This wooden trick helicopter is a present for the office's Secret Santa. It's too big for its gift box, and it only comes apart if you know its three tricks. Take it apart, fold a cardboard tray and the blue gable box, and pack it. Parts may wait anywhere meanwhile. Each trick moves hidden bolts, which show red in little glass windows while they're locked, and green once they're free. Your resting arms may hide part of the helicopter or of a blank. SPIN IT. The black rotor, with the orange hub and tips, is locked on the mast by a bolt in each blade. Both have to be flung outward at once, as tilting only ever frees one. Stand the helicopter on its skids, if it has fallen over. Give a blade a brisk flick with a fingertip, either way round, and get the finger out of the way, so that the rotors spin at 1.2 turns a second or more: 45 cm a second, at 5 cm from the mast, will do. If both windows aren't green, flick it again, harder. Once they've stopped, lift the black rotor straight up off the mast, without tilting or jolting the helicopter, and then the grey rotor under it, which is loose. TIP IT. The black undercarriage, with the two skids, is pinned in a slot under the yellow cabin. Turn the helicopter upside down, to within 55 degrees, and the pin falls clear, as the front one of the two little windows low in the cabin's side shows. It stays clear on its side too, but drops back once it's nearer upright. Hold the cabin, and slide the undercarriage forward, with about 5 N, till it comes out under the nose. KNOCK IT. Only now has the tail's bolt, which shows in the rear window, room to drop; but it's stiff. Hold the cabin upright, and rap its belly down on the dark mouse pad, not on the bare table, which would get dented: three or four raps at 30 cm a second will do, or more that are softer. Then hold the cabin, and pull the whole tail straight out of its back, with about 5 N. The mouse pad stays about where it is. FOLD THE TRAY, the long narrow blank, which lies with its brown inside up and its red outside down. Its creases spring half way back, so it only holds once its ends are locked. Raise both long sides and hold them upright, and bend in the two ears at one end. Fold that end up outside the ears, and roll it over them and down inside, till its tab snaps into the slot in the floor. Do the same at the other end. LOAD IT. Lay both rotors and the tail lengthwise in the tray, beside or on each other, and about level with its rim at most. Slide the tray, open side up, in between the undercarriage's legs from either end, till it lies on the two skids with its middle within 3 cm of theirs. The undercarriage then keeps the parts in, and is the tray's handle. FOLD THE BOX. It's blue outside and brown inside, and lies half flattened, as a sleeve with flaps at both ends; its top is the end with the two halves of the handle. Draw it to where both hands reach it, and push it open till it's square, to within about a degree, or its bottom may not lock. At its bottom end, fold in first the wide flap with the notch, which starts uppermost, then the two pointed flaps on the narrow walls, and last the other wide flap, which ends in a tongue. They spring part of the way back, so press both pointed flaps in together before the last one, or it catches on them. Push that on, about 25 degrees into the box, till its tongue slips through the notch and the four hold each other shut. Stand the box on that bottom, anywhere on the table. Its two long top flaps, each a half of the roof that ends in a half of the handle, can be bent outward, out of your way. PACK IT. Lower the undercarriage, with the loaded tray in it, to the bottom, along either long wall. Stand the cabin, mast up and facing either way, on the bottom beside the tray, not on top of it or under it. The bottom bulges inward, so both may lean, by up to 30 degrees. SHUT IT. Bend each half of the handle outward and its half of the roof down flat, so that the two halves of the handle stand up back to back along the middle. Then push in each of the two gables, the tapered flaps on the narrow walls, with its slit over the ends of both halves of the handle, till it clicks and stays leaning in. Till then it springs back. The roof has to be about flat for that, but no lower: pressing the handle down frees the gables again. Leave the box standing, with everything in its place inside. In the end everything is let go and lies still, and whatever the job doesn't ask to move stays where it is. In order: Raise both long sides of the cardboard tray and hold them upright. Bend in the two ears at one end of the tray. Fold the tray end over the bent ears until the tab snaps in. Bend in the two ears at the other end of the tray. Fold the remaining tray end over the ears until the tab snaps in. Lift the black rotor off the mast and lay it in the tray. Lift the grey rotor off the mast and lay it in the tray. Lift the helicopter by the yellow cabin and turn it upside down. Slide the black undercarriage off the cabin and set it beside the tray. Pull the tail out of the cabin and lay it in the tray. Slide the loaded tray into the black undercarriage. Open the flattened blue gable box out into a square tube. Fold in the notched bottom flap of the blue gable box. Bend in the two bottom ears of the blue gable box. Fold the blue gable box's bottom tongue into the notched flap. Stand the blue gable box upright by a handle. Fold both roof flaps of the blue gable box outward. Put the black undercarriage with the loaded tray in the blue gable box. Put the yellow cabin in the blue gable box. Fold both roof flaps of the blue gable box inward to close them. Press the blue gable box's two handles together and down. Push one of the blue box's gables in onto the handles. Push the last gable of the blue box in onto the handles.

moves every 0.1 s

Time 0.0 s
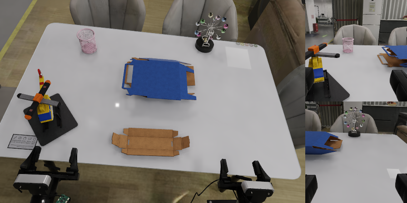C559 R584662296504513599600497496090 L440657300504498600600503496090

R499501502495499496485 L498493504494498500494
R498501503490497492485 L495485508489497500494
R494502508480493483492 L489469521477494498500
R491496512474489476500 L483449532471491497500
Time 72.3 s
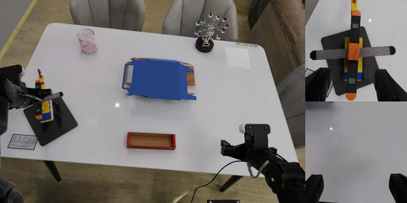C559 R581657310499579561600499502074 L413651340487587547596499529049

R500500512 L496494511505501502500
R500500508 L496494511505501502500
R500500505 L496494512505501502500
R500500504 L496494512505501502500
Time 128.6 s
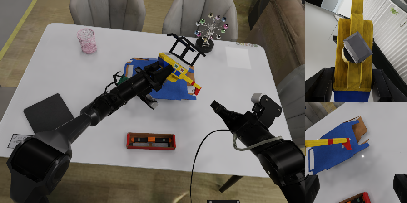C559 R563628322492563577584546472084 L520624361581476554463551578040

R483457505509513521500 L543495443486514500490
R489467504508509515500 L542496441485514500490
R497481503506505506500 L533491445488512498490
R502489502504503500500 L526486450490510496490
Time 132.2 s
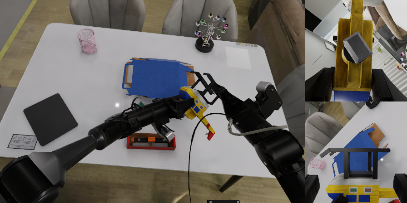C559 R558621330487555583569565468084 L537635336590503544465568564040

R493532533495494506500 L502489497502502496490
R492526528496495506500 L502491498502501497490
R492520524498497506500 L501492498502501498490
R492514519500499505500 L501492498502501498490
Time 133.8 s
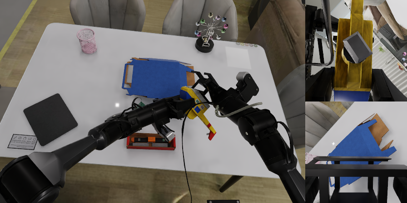C559 R555634344481559579569565468084 L537634336590502544466568565040

R499496498501501505500 L501493498501501498490
R500496498501501504500 L502493498501501498490
R500496498 L501493499501501498490
R501496498 L501494498
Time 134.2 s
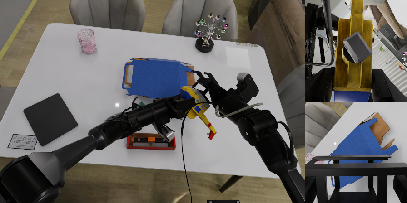C559 R555634344480559579567567467084 L537634336590502544466568565040

R500496498 L501495498
R501496498 L501495498
R501496498 L501495499
R500496498 L501495499
R500496498 L501496499
R500496498 L501496498
R500496498 L501497498
R500496498 L501497498
R500496498 L501497498
R500497499 L501497498
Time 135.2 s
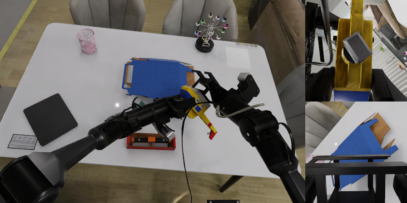C559 R555633344480558579566567467084 L537633336590502544467568565040

R500498499 L501497498
L501497499
L501497499
L501498499
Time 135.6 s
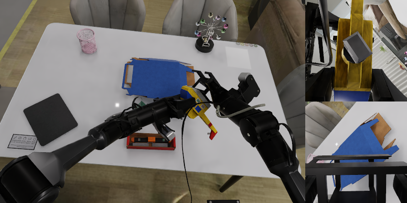C559 R555633344480557579566568468084 L537633335590501544467568565040

L501498499
L501498499
L500498500
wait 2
R501495498500500499500
R502491496501501498500
R502492497
R502493498
R500495499
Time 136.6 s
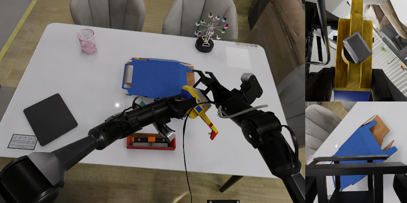C559 R556632343481557580565568467084 L537632335590500543468568566040

R499496500
R499496500
R499496500
R499497500
R499497500
R499497500
R499497500
R499497500
R499497500
hold
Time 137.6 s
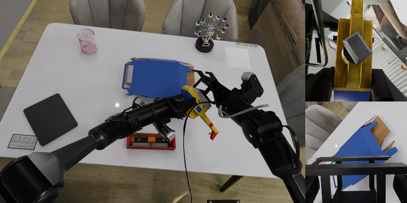C559 R556630343482557580566568467084 L538632335590500543468568566040

hold
hold
hold
R499501500500500499460
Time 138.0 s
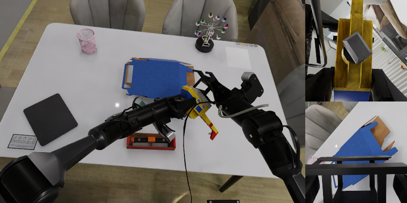C559 R556630343482557580566567467084 L538632335590500543468568566040

R499501500500500499460
R500501500500500500460
R501502500499500500460
R501502500499500500460
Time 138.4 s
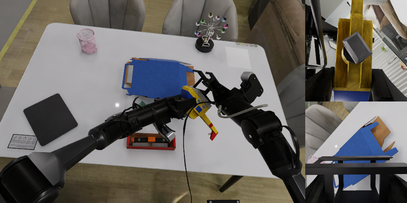C559 R556630343482557580567567468060 L538632335590500543468568566040

R500502500499500500460
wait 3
R501502500
hold
hold
R496494502502499503490 L503506498500501501490
R492486504505499506490 L505513496499502503490
R488479506508499508490 L507519495498502505490
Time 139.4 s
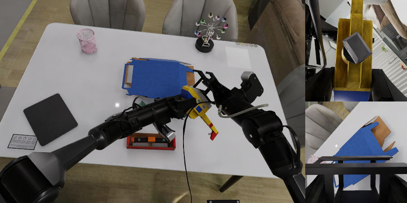C559 R556630343481557580567567468060 L538632335590500543468568566040

R486473508511499510490 L509524493498503506490
R483466510513499512490 L511530492497504508490
R480460511515498514490 L513536490496504510490
R481461511513499513490 L514536490496504509490
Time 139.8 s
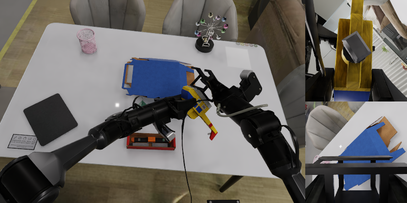C559 R554628344479554582566570471060 L538632335591501542468567567040

R482461511513499511490 L514536490495503508490
R482460510512499511490 L515536489495503507490
R482460509511499510490 L516535488495504507490
R483460509511500510490 L516535488494504506490
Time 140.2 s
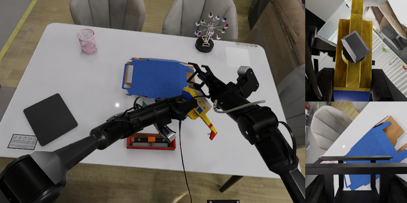C559 R550625346477552583564572473060 L539634335591502542467566568040

R484462508511500509490 L516535487494504506490
R485463508510500508490 L516535487494503506490
R486464507510499507490 L516535487495503506490
R489469507509499505490 L513533490496502506490
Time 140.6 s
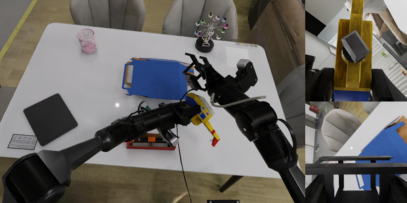C559 R546618348474545585559577477060 L543639331592505539468567567040

R492480506506500503490 L508526494497501505490
R494489505504500501490 L504519498498500504490
R495491503503500501490 L503516499498500504490
R497492502 L502516499498500504490
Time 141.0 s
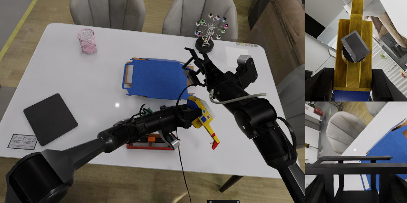C559 R545615349474543586558579478060 L544640331592506539468567566040

R498493501 L502516499498500504490
R498494501 L502516499498500504490
R499495501 L502516499498500503490
R499495501 L502516499498500503490
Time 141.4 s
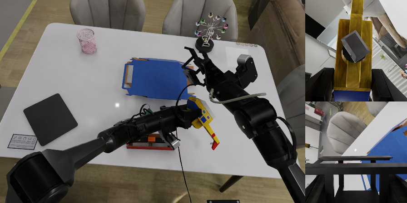C559 R544615349474543587558579478060 L544641331592507539467567566040

R499495501 L501514499499500503490
R499495501 L501511499
R499495501 L501509499
R499495501 L501509499
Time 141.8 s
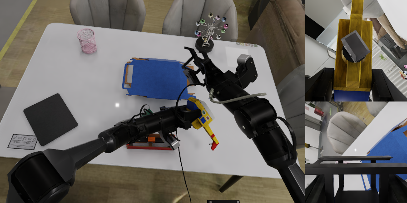C559 R544615349474543587558579478060 L544642331592507539467567566040

R499495501 L501509499
R499495501 L501509499
R499495501 L501508499
R499495501 L500506499
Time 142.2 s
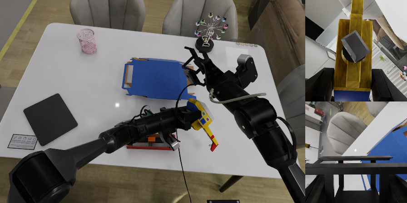C559 R544615349474543587558579478060 L544644330592508539466567566040

R499495501 L500504500
R499496501
R499496501
R499496501
R499496501
R499496501
R499496501
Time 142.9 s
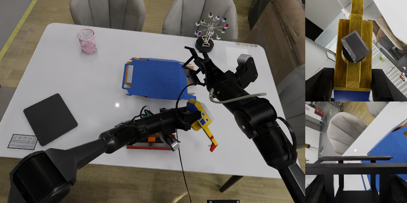C559 R545614349474542587558579479060 L544644330592509539466567566040

R499496501
R499497501
R499498500
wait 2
R498493497
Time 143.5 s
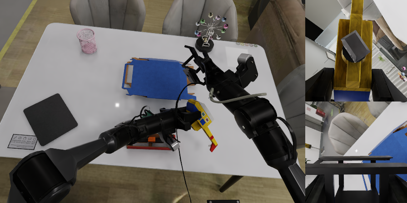C559 R544613349474541587558579480060 L544644330592509539466567566040

R496486493
R502481478
R510482465
R517481456 L475495501
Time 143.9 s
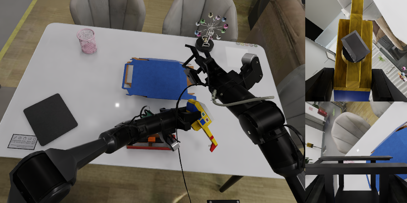C559 R544607343473540588557580481060 L544645330592510539465567566040

R519481454 L450491503
R516489464 L432486508499498499490
R512497474497501498490 L428480511499497497490
R507504486497501498490 L435482523494489493490
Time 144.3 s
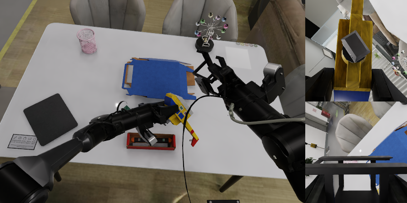C559 R547600332472538588556581483060 L526642334590510542463568564040

R504507494497501498490 L441487534489482490490
R501525501499495482490 L442495548484474487490
R499543505499490466490 L439500556480468484490
R499555506500486454490 L433506557476464482490
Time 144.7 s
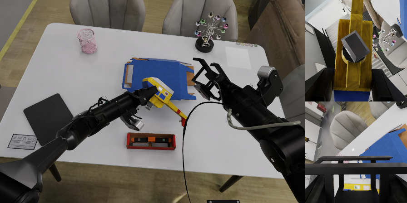C559 R547605330474543587571569487060 L506638348577507564458581541040

R498559507500484451490 L428510555475463480490
R499561507499483450490 L426514547474464478490
R501561505499482450490 L425516540475465477490
R502558503499480451490 L426520531476467475490
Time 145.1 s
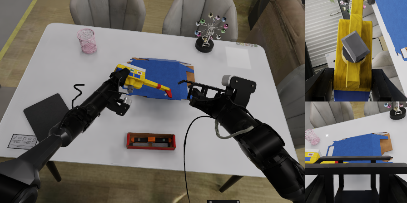C559 R546619332481553583595531502060 L486643362550515585465594504040

R504557501499479451490 L428521525477468474490
R505554500498478452490 L433522517478469472490
R506553498498478452490 L437524511478471471490
R507551497498477452490 L444525505479472469490
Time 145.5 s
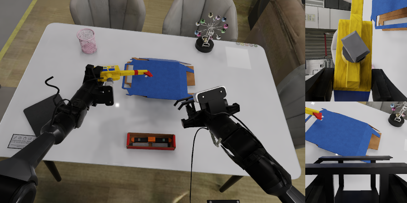C559 R546633332488561578595483527060 L464652368523531592498595469040

R509551495498476453490 L449525501480474468490
R511549494497475453490 L454525497481474467490
R512548493497475453490 L456525494482474467490
R514546492496475453490 L459525491483472467490
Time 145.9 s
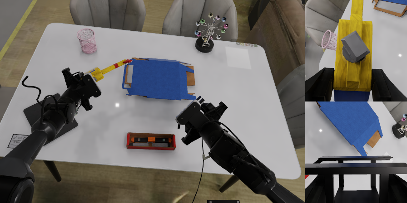C559 R546647330495566575560442555060 L447662366507551586547574452040

R516546491496475453490 L460525488484471468490
R518544490496474453490 L461525485485470469490
R519543489495474453490 L461525483485468471490
R521541489495474453490 L461524480485467473490
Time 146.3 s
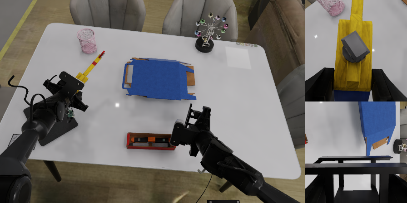C559 R546659327501569572510428569060 L436669360499565576585541466040

R523540488495474453490 L460523478486466475490
R525539488495474453490 L460523475486465477490
R526537487495474453490 L460522473487464478490
R528535487494473452490 L460521470487463481490
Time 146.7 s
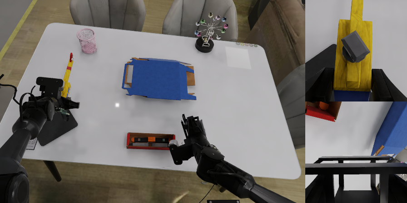C559 R547669323505571570457438566060 L425675353490577563599510502040

R529534487494473452490 L460521468487462482490
R531532487495473452490 L465518469488467486490
R532530487495474453490 L468516471489471489490
R532525489496478457490 L476513478491480494490
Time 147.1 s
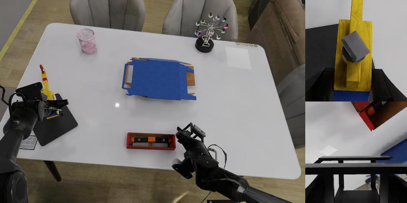C559 R548678319508572569417466545060 L416678346484585551592493540040

R533521490497481460490 L481510482492486497490
R531516493498488467490 L486509488493494501490
R531513495499493473490 L489507491493498502490
R529508497500499479490 L491507492493501504490
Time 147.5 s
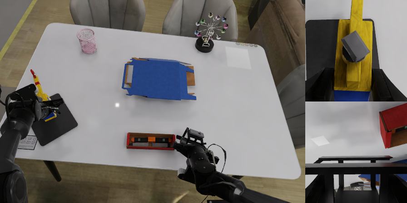C559 R550682317509572569405486527060 L414679344483586548587490549040

R529505498501502483490 L492507492493502504490
R528504499501504485490 L492508492493502504490
R529504499501505486490 L492508492493502504490
R529503499501506486490 L492508492493502504490
